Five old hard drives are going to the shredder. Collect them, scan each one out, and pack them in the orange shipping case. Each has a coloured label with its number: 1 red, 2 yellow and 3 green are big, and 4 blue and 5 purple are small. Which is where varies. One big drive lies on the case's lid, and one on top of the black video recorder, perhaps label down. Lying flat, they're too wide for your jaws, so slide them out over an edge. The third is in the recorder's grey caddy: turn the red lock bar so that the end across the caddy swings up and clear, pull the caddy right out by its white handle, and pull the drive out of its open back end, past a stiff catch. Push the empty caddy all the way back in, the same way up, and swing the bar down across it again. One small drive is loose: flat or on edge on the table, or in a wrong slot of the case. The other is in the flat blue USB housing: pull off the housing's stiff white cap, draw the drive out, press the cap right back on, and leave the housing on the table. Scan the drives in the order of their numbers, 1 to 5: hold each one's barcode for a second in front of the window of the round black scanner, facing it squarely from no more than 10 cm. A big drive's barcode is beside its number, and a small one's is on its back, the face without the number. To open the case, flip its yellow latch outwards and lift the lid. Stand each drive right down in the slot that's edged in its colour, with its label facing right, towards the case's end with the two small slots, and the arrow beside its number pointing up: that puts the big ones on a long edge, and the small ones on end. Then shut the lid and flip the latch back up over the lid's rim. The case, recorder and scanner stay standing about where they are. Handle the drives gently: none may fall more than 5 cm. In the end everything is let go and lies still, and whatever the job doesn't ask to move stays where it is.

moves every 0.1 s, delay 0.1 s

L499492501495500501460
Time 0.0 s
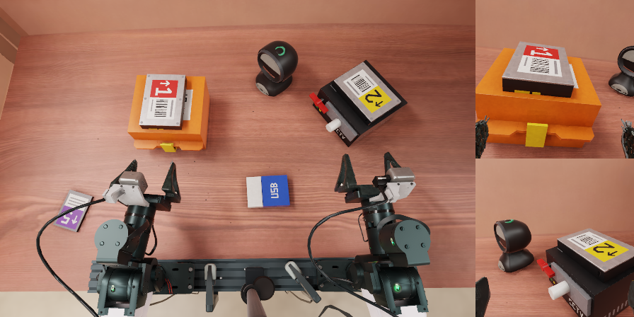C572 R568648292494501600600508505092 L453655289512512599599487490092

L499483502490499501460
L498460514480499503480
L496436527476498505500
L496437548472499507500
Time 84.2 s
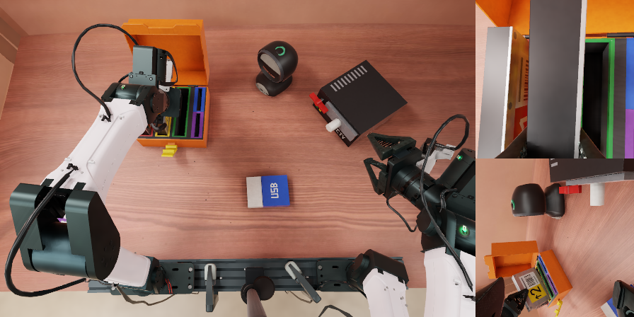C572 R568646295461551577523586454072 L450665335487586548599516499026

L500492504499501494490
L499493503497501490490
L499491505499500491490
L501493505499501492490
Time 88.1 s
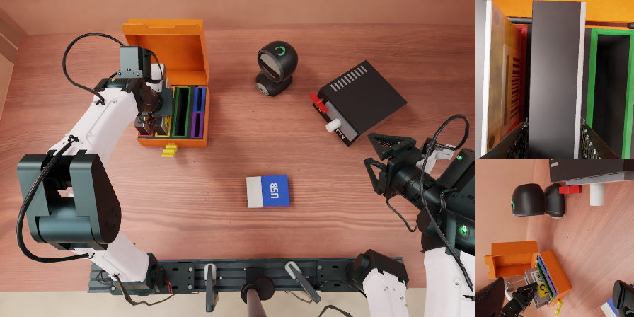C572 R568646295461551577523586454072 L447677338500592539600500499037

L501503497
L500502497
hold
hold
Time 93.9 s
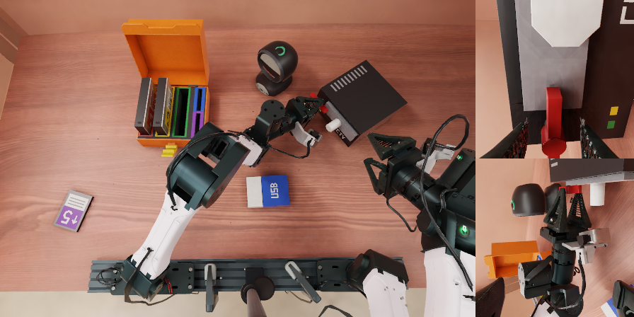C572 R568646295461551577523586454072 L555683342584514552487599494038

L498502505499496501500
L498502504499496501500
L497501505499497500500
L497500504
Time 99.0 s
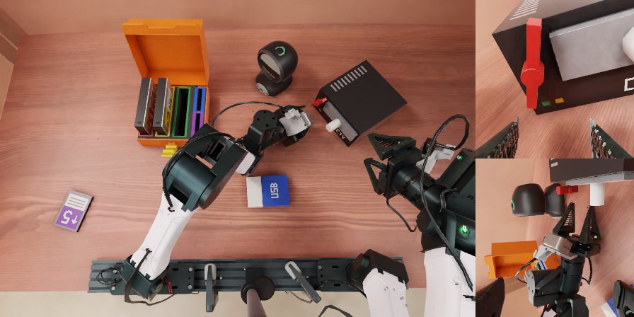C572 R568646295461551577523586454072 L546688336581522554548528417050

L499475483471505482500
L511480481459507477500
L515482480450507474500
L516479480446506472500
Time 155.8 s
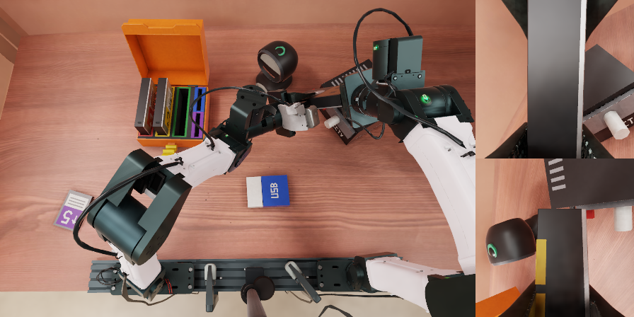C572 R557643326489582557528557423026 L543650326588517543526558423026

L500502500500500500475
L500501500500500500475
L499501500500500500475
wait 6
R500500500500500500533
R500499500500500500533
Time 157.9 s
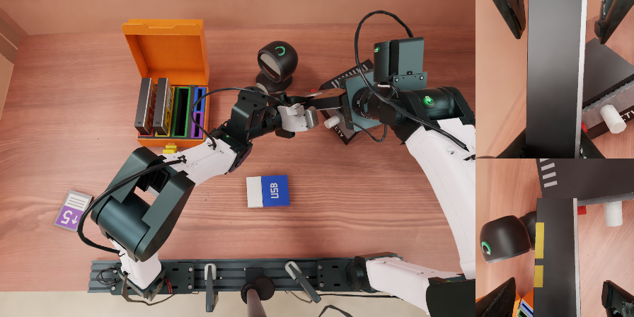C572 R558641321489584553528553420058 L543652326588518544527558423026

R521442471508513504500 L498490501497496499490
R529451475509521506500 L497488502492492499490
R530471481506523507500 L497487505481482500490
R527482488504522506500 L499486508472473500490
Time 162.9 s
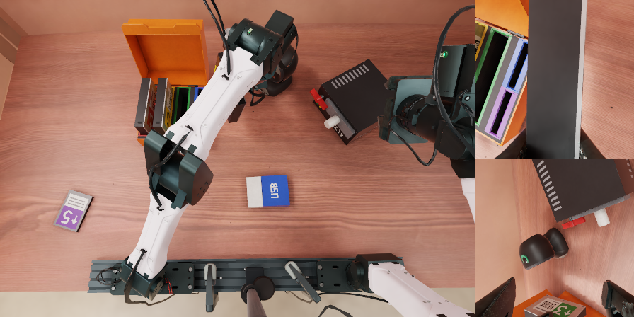C572 R568622310498578563502563422058 L489653341474592530595520523026

L450467476481547484490
L451474479491540487490
L465482482507524495490
L476485484521510501490
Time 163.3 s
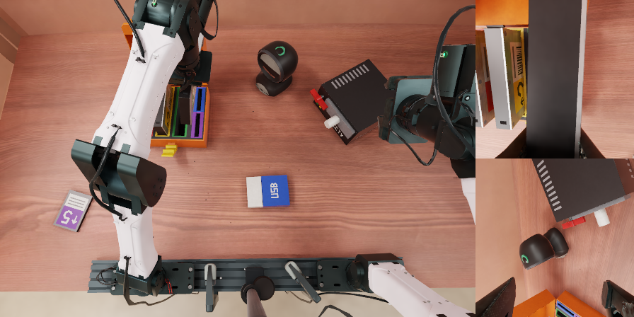C572 R568622310498578563502563422058 L466647337490597523599513491026

L489488481523501502490
L494491478519497502490
L500494484511498500490
L504495488505499499490
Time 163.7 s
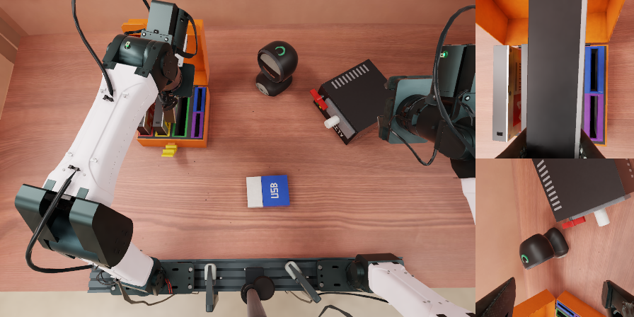C572 R568622310498578563502563422058 L461645334484588544598519497026

L506499493503501497490
L508502496503502497490
L508511496503502496490
L507518496503502496490
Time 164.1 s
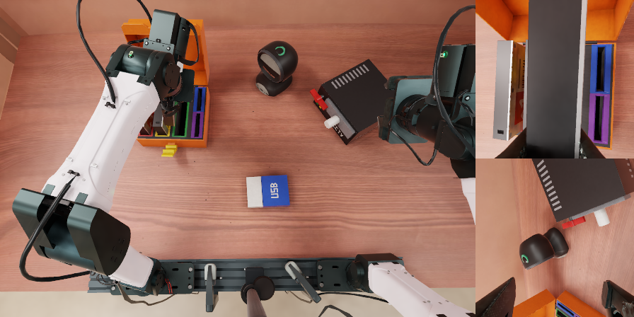C572 R568622310498578563502563422058 L461648334482588544598521498026

L507524495502503496490
L506524494501503496490
L505516495502503496490
L506511496502503496490
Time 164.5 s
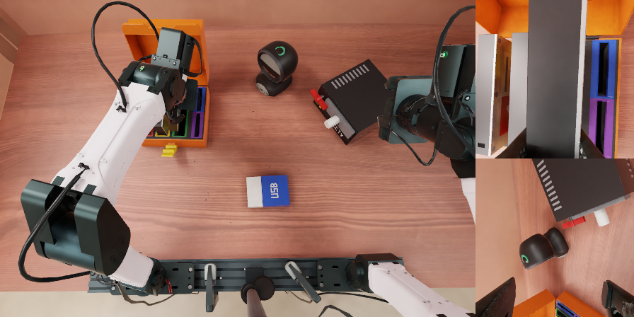C572 R568622310498578563502563422058 L461658334482588544598521498026

L507504496502503496490
L507499496502503496490
L507497496502503496490
L507496496502503496490
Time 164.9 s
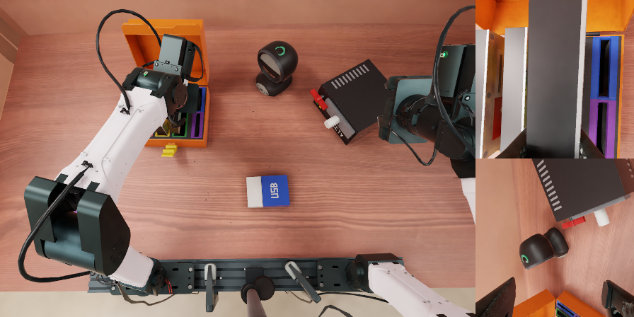C572 R568622310498578563502563422058 L461660334482588545598521498026

L507496496501503496490
L507496496502503496490
L507495496502503496490
L506495497501503497490
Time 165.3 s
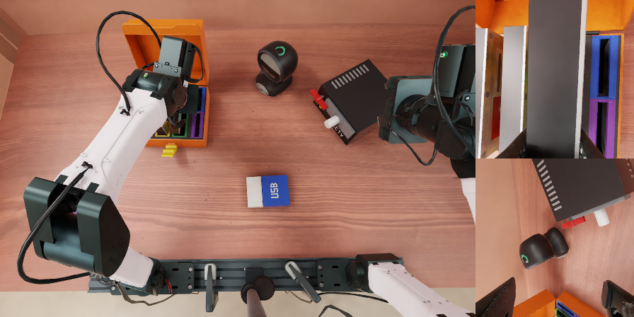C572 R568622310498578563502563422058 L461661333483588545598520498026

L505495499501502497490
L504498500
L502499500
hold
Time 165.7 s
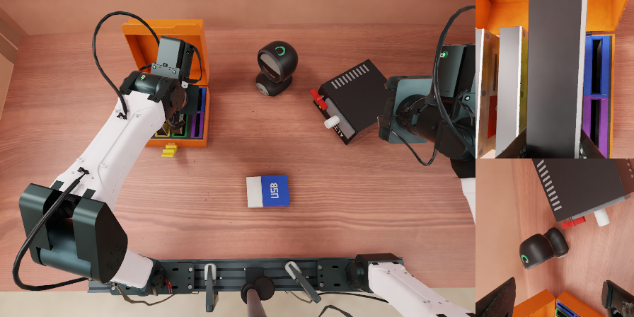C572 R568622310498578563502563422058 L462659333486588546599517497026

hold
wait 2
L500502501
L500503501
L500505502
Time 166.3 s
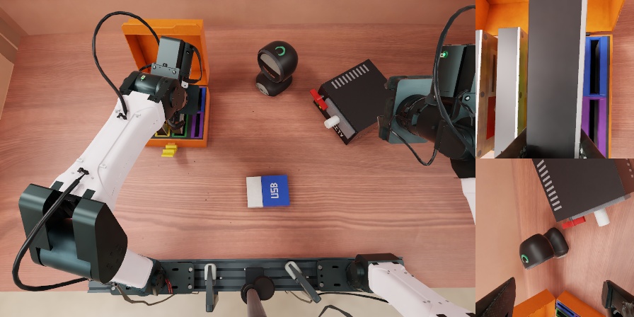C572 R568622310498578563502563422058 L462659333487587547599517497026

L500508503501499501490
L500509503
L498511502
L498512501
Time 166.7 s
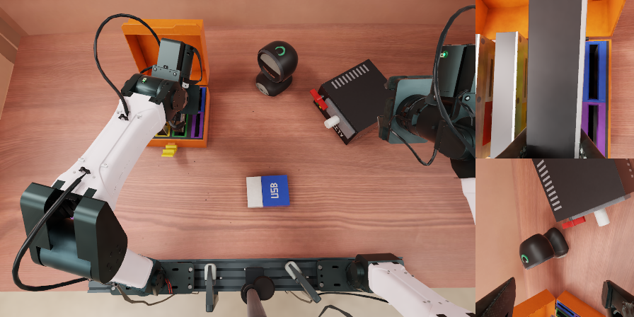C572 R568622310498578563502563422058 L463661334487586549599516497026

L498512501
L498513501
L498515501
L498515501
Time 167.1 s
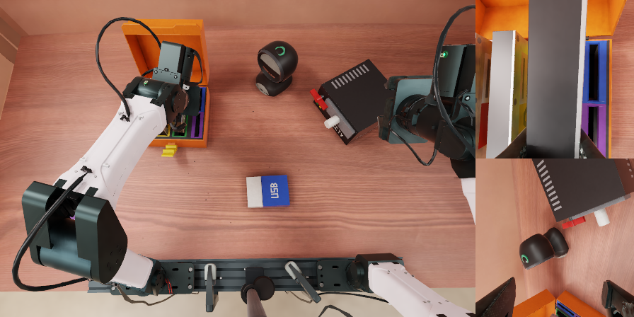C572 R568622310498578563502563422058 L463662334487586550599516497026

L498515500
L498515500497499502490
L498514500498499501490
L498513500
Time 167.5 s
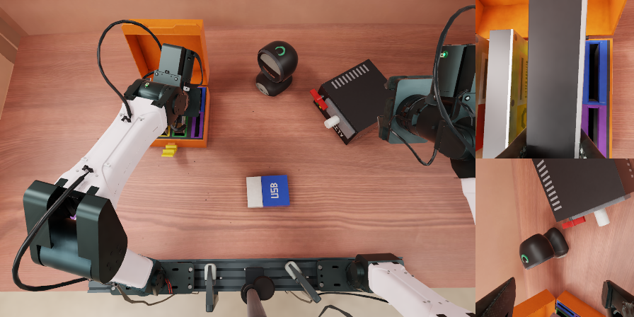C572 R568622310498578563502563422058 L463663335487586550599516497026

L498512499497499501490
L499510500497499501490
L499509501497499501490
L499509501
L499508501
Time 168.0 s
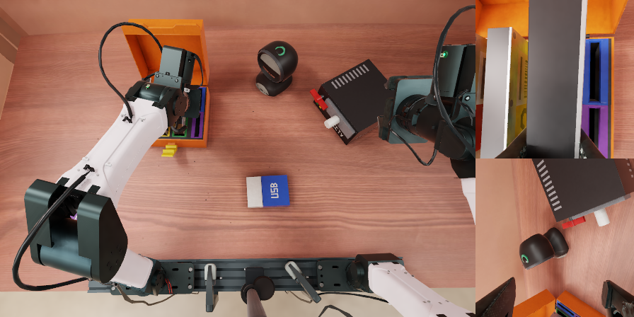C572 R568622310498578563502563422058 L462665334487586549599517497026

L500505501
hold
hold
hold
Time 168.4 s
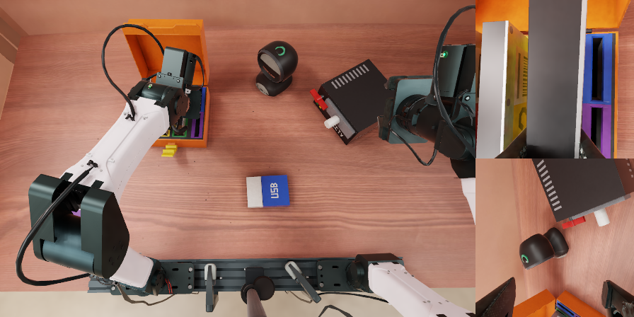C572 R568622310498578563502563422058 L462666334486587548598517497026

hold
L500498501
L500498501
L500498501
L500498501
L500498501
L500498501
hold
L501498501
hold
L500496502501500498490
L500493504501500496490
L501493504501500496490
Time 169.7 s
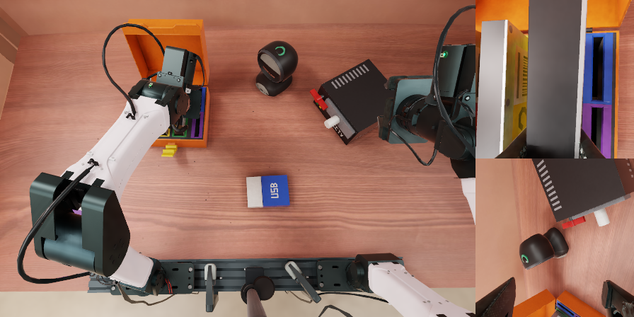C572 R568622310498578563502563422058 L462666334486587547599517497026

L500494504500500492490
L499498501498500489490
L497502501496500488490
L498505502495501488490
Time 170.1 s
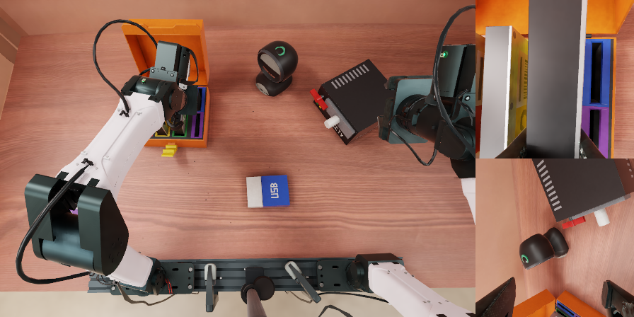C572 R568622310498578563502563422058 L461665335492589546599510498026

L500505502496501491490
L501507502497501492490
L501507502497501493490
L501506503497501494490
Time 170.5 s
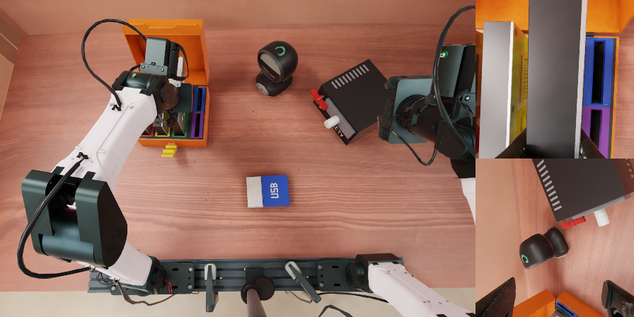C572 R568622310498578563502563422058 L460666336497590543600504499026

L502508501497501495490
L502510499498501496490
L502513498497501497490
L502516497497501497490
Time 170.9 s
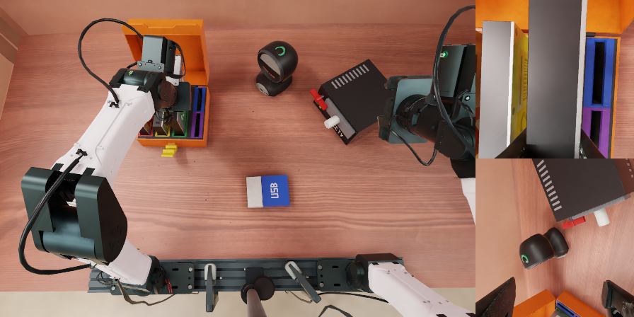C572 R568622310498578563502563422058 L459666336499591542600502499026

L502519497496501497490
L502521496496501497490
L501524496496501497490
L501527497496501497490
L500500500500500500490
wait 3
L502497499502501499490
L503493498503501499490
L504493494503501499490
L505494491504502499490
L505494490504502499490
L503496489503501499490
L501498489
L500500489501501499490
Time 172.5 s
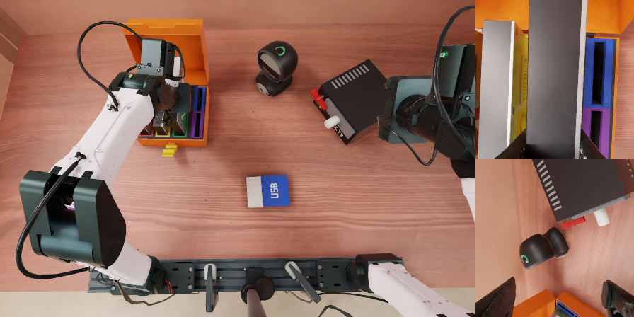C572 R568622310498578563502563422058 L459666336499590544600502499026

L500501489
L500499490
L500499490
L500499490
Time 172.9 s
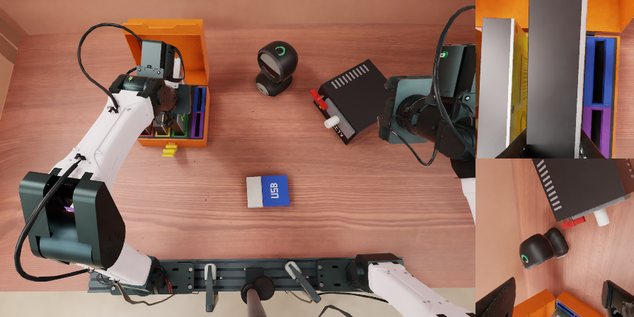C572 R568622310498578563502563422058 L459667336499590544600502499026

L500499490
L500498492
L500498496
L500499497
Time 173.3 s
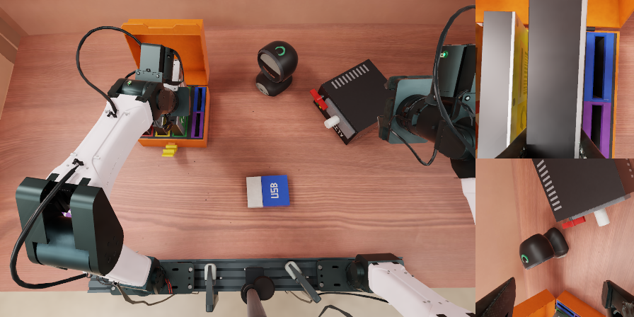C572 R568622310498578563502563422058 L459666334499589545600501499026

L500501497
L500502498
L500502498
L499501500498499500490
L497502503
L496501505
L496504507497499499490
L496506508496499498490
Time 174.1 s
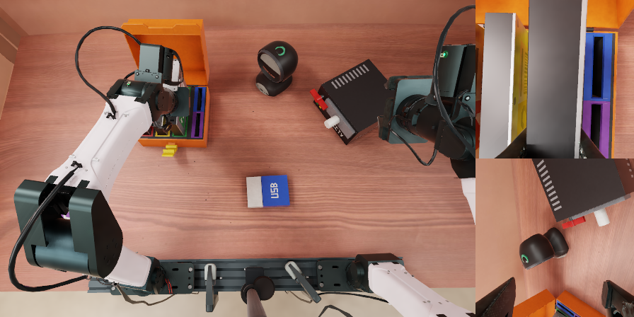C572 R568622310498578563502563422058 L459666334500589545600501498026

L496508508496499499490
L497512508495499499490
L497515508494499499490
L496516508494499499490
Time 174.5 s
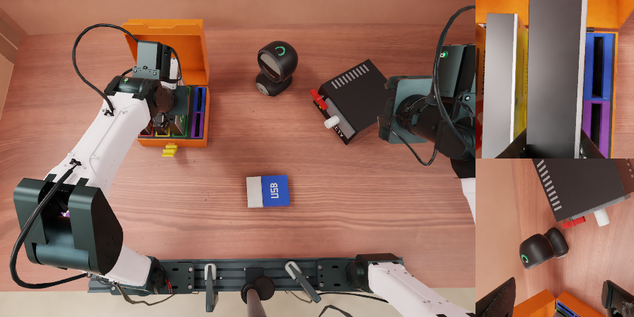C572 R568622310498578563502563422058 L459666334501590543600500498026

L496517506495499499490
L496518505495499499490
L497520503495499500490
L497522503495499500490
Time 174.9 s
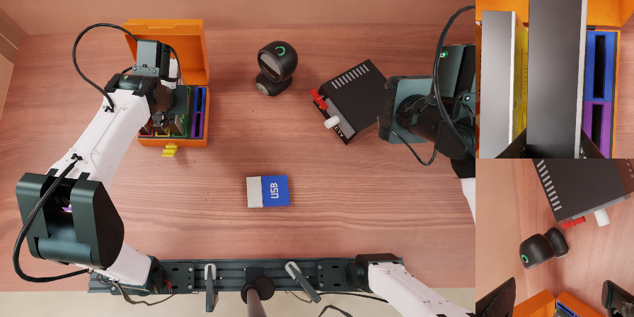C572 R568622310498578563502563422058 L458667335502591542600499498026

L496524501494498500490
L496525500494498500490
L496526501494498500490
L496528501494498500490
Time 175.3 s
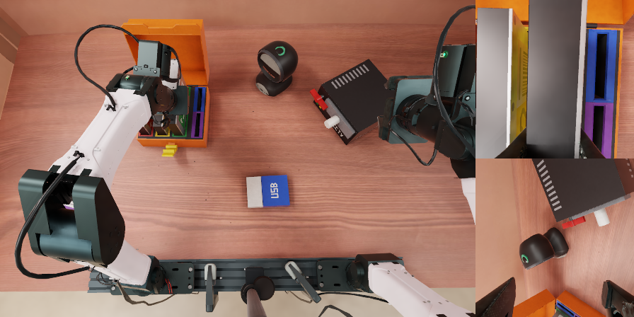C572 R568622310498578563502563422058 L458669335502591541600499498026

L496528501494498500490
L496528501494498500490
L496528501494498500490
L496527501495498500490
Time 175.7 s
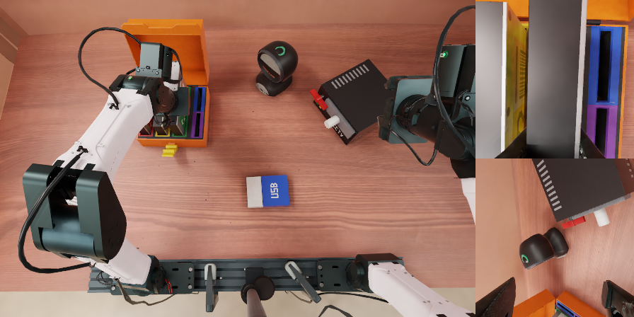C572 R568622310498578563502563422058 L459672335502592539600499498026

L496527502495498500490
L496526502495498500490
L496526502495498500490
L498521502496499500490
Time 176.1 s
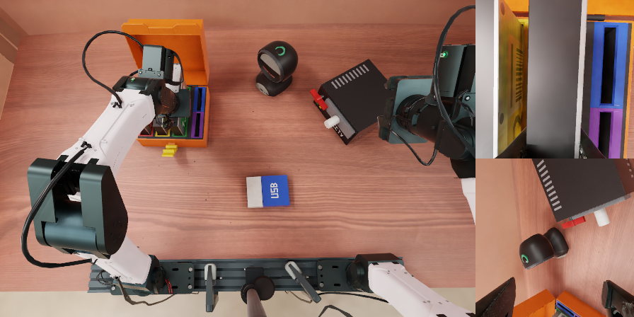C572 R568622310498578563502563422058 L459675335502592538600499498026

L500516502
L501514502498500500490
L501513502
L501513502
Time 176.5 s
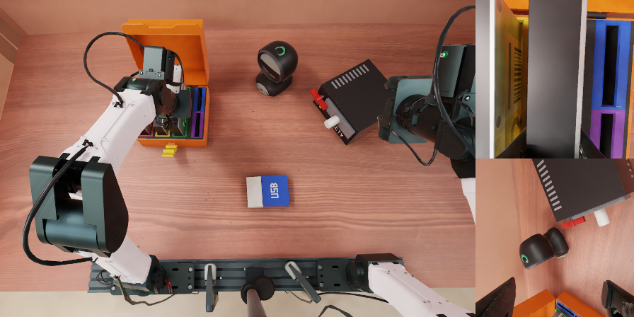C572 R568622310498578563502563422058 L459675336502592538600499498026

L501512502
L501513502
L500512502
L500512502
L501512502
L500509502
